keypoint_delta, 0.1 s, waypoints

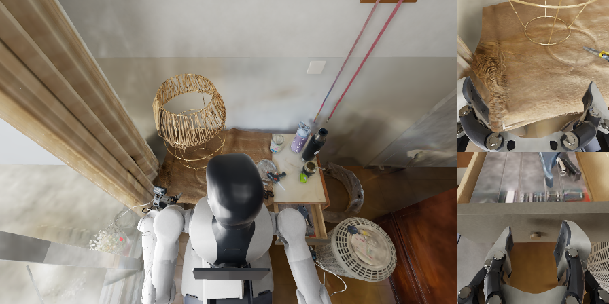R 422 1376 153, 2 34 94, 100 0 -2, 56. L -341 1198 447, 27 29 92, 96 0 -28, 126. Camera 1348, -1 86 50, 100 1 0

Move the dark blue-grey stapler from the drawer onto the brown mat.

R504469515489499500506499501
